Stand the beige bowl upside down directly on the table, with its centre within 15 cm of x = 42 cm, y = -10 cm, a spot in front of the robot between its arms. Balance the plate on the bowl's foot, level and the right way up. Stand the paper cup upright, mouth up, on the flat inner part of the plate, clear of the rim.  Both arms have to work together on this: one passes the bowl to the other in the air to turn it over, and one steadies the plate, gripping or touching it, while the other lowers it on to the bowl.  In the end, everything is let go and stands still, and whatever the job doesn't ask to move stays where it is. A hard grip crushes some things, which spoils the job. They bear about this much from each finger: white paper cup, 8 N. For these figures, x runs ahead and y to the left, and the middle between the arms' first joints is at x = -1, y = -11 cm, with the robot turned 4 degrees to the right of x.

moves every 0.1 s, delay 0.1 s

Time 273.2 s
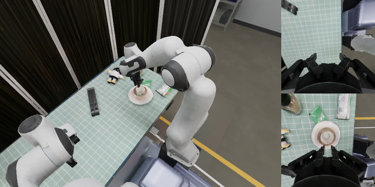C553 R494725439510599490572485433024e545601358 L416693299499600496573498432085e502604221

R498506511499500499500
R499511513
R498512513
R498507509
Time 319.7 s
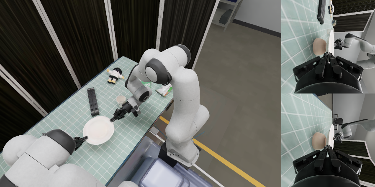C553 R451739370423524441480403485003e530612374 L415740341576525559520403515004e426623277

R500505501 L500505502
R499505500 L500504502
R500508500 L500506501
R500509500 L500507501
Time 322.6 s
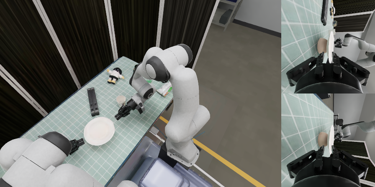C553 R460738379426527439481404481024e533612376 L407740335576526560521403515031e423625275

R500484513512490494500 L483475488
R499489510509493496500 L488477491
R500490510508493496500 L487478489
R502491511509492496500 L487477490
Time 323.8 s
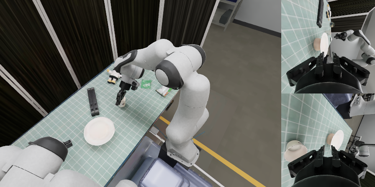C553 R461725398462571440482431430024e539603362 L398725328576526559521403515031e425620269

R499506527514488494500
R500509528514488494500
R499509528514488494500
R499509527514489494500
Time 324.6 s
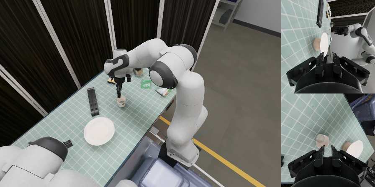C553 R462730419491593465501465406024e533606365 L398725328576525559520403515031e425620269

R498505518509493496500
R498504509504496498500
R499503508504497498500
R499503509505497499500
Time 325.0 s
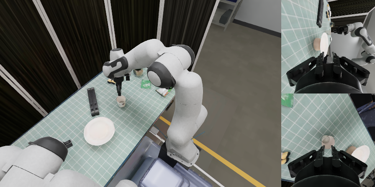C553 R462731424497596473507473404024e532607365 L398725328576525559520403515031e425620269

R498503508505496498500
R498504506504497498500
R498503507504497498500
R499503508504497499500
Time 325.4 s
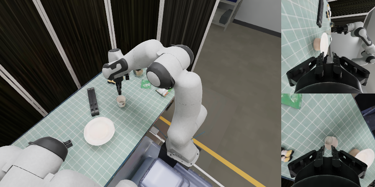C553 R462732427501598480511480403024e531608365 L398725328576525559520403515031e425620269

R498503507503497499500
R498503504
R498502502
hold
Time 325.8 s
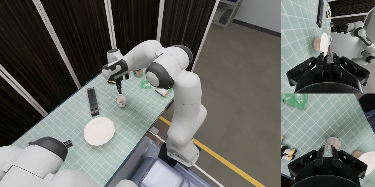C553 R462732429503598482513482403024e530608366 L398725328576525559520403515031e425620269

hold
R498501499
R498501499
hold
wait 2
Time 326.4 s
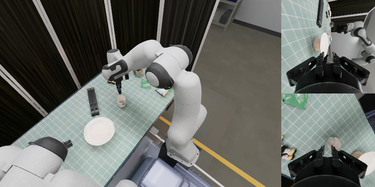C553 R462732429502598482513482403024e529609366 L398725328576525559520403515031e425620269

R499513497
R500526495
R501536494
R500534494
R499519496
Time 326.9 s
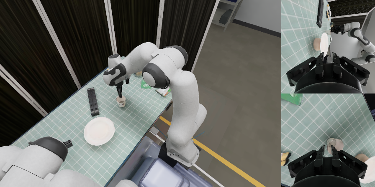C553 R462743427503598482513482403024e526611369 L398725328576525559520403515031e425620269

R499509498
R500501499500500501483
R501500500500500501483
R501500499500500500487
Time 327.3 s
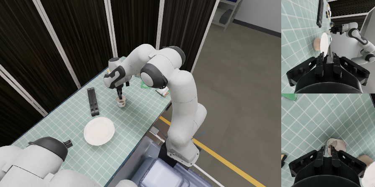C553 R462747427502598483514482402016e525612370 L398725328576525559520403515031e425620269

hold
hold
hold
hold
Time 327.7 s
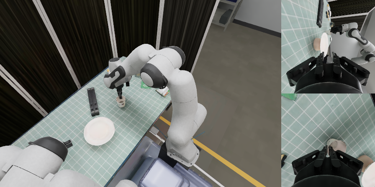C553 R462747426502598483514482403007e525613370 L398725328576525559520403515031e425620269

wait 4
R500500499494500499500
R500500498488500499500
R498498501485500499500
R498497502486500499500
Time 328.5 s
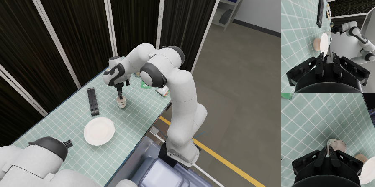C553 R463747426504596472513472405007e524614372 L398725328576525559520403515031e425620269

R498494498487500498500
R497492498489500499500
R497481500494500500500
R498472500
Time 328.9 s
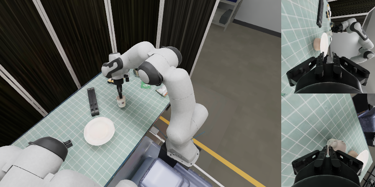C553 R463743426506590456512456411007e524616376 L398725328576525559520403515031e425620269

R498458499504500501500
R500453499508500501500
R501453499510500501500
R501455499510500501500
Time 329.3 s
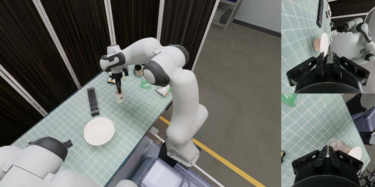C553 R462726426505593463512463408007e529611371 L398725328576525559520403515031e425620269

R500476500506500501500
R500495499
R500508500
R498504502
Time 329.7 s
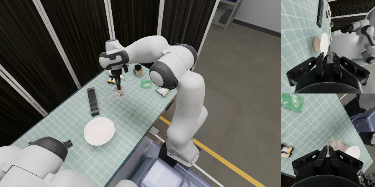C553 R463717425504595470513469406007e534606364 L398725328576525559520403515031e425620269

R498498501
hold
R500502500
hold
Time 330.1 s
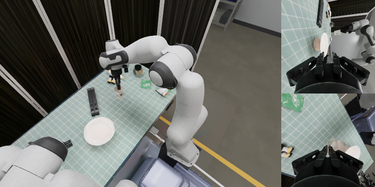C553 R462717425504595469513469406007e533606364 L398725328576525559520403515031e425620269

hold
hold
hold
R493500487
R487501473501500500500
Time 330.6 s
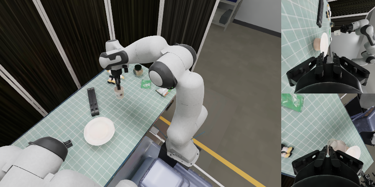C553 R461717425503595469513469406007e533606363 L398725328576525559520403515031e425620269

R483500464502500500500
R485499466503500500500
R487499470
R487501470502500500500
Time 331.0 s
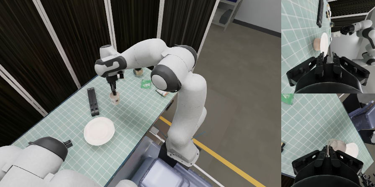C553 R455717412504596471513471405007e534604359 L398725328576525559520403515031e425620269

R485501468503500500500
R486500468503500500500
R487499469503500500500
R487500470
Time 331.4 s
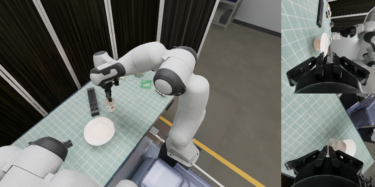C553 R448718397504597475514474404007e535603354 L398725328576525559520403515031e425620269

R486500470503501500500
R486500469
R486500469503500501500
R487500469
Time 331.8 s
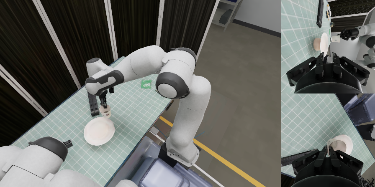C553 R441718384503597477514477404007e534602350 L398725328576525559520403515031e425620269

R486500470503500500500
R486501470
R485503470503500500500
R487504474
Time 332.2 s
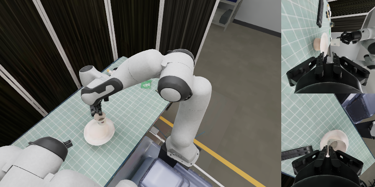C553 R435718370503598480514480403007e533602348 L398725328576525559520403515031e425620269

R492514484
R497520493
R498522498501500500500
R498516496
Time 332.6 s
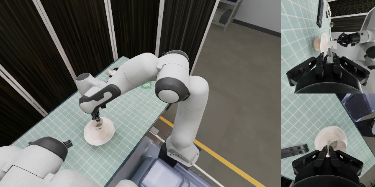C553 R433725365503598481514481403007e530603348 L398725328576525559520403515031e425620269

R499508496
R500507499
R500508501
R500509501
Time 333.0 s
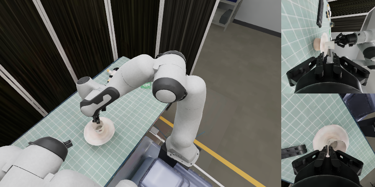C553 R432728364503598481514481403007e528604349 L398725328576525559520403515031e425620269

R501508501
R501506501
R501505500
R500505500
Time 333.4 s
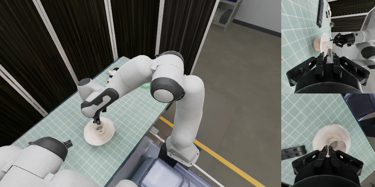C553 R432731364503598481514481403007e526605350 L398725328576525559520403515031e425620269

R500504500
hold
hold
hold
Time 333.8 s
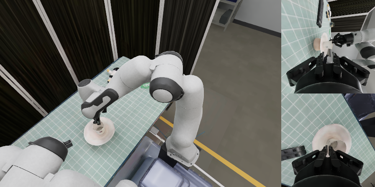C553 R432732364503598481514481403007e526605350 L398725328576525559520403515031e425620269

R501500500501500500517
R501500501501501500517
R501500500500501500513
hold
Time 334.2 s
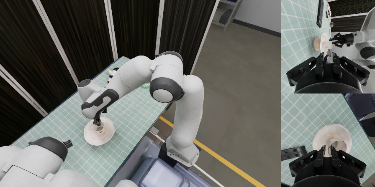C553 R432732365503598482513482403024e526605350 L398725328576525559520403515031e425620269

hold
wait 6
R499485503
R499471505
R502461509
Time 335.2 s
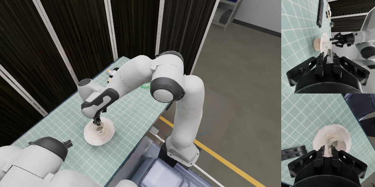C553 R432727366502598482513482403024e528604349 L398725328576525559520403515031e425620269

R506465509
R516473516
R524475520
R531474524
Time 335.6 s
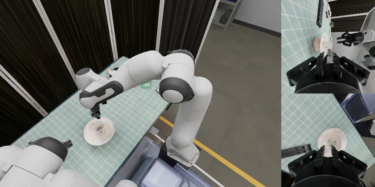C553 R438714372503598482513482403024e537601346 L398725328576525559520403515031e425620269

R532475523
R518486512
R505497503
R496504497
